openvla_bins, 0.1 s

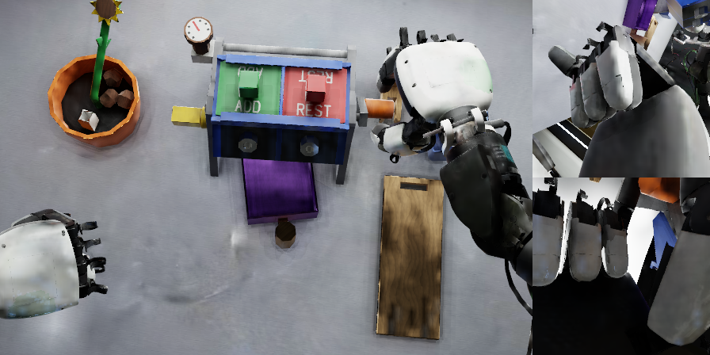R 138 -83 863, -75 0 66, -8 99 -9, 37, tips 44 105 69, 46 42 75, 27 74 5, 40 74 -9, 51 73 -27. L -242 97 842, 7 46 89, 98 -17 1, 28, tips 35 -100 69, 35 -45 71, 12 -75 5, 24 -76 -10, 38 -78 -26. Camera 890, 0 -27 -96

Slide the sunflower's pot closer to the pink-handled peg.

128 128 128 128 128 128 115 128 128 128 128 128 128 128 128 128 128 128 128 128 128 128 132 122 128 129 126 94 93 128 128 128 128 128 128 128 128 128 128 128 128 128 128 128
